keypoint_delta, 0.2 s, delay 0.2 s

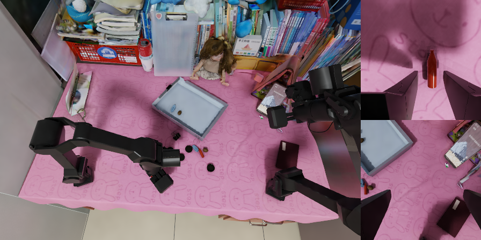R 343 548 345, -13 87 48, 97 1 25, 86. L -89 809 219, 1 100 0, 64 -1 -77, 29. Camera 830, 2 87 50, 100 -2 0

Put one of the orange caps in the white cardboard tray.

R500500500500500500500500500 L500508500485501520517501481
